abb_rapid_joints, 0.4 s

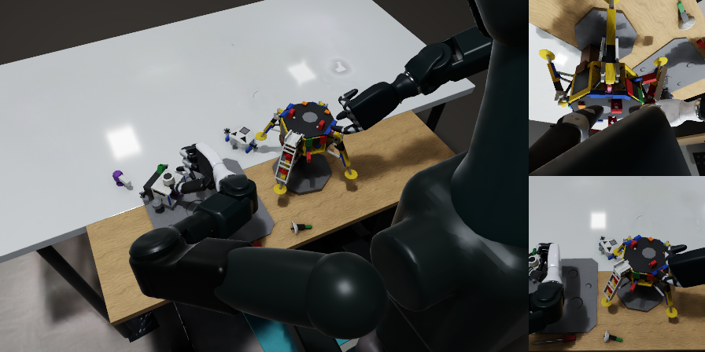R joints -95 -59 108 -21 -96 0 -17, 410 -72 227, 49 44 -75, -64 77 4, 29, tips -30 56 214, -22 101 208, -28 67 143, -46 80 131, -69 89 130. L joints -51 38 -76 0 106 3 -58, 538 280 92, 58 65 -49, 77 -64 4, 41, tips 5 61 219, 0 122 214, 16 73 153, 34 84 140, 58 94 142. Camera -140 383 901, 56 -28 -78, -45 -89 0
T_ROB_R: MoveAbsJ [-95.3,-59.0,107.6,-20.9,-96.1,-0.2,-17.1], vmax, fine, tool0;
T_ROB_R: g_MoveTo 29.0;
T_ROB_R: Set_thumb [-29.7,56.5,214.4];
T_ROB_R: Set_index [-22.0,101.4,207.6];
T_ROB_R: Set_middle [-27.9,66.7,143.0];
T_ROB_R: Set_ring [-45.8,80.1,131.0];
T_ROB_R: Set_little [-69.2,89.4,129.7];
T_ROB_L: MoveAbsJ [-51.1,38.3,-75.8,-0.4,105.6,3.3,-58.0], vmax, fine, tool0;
T_ROB_L: g_MoveTo 41.2;
T_ROB_L: Set_thumb [5.5,61.4,219.0];
T_ROB_L: Set_index [0.3,121.8,214.1];
T_ROB_L: Set_middle [15.7,73.3,152.7];
T_ROB_L: Set_ring [34.2,84.0,140.3];
T_ROB_L: Set_little [58.2,94.3,142.2];

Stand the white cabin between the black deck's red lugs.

T_ROB_R: g_MoveTo 36.4;
T_ROB_R: Set_thumb [-29.8,56.8,214.3];
T_ROB_L: MoveAbsJ [-49.5,38.4,-73.4,2.2,107.0,2.7,-54.8], vmax, fine, tool0;
T_ROB_L: g_MoveTo 40.8;
T_ROB_L: Set_thumb [5.6,61.8,219.0];
T_ROB_L: Set_index [0.5,120.9,214.1];
T_ROB_L: Set_middle [15.7,73.3,152.6];
